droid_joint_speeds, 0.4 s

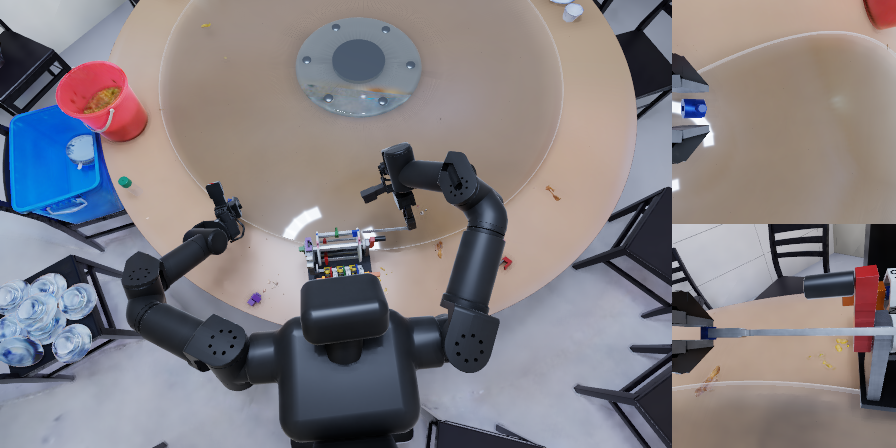R joints -107 -24 142 -84 -41 32 90, 364 -259 179, -68 -25 -68, 71 0 -71, 12. L joints -68 61 -105 -89 107 -4 39, 550 377 71, 69 18 -71, 25 -97 0, 30. Camera 10 4 1258, 33 -1 -94, -9 -100 -2

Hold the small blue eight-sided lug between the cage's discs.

[0.00, 0.00, 0.00, 0.00, 0.00, 0.00, 0.00, 1.00, 0.02, -0.07, 0.00, 0.12, 0.01, 0.00, -0.05, 0.73]
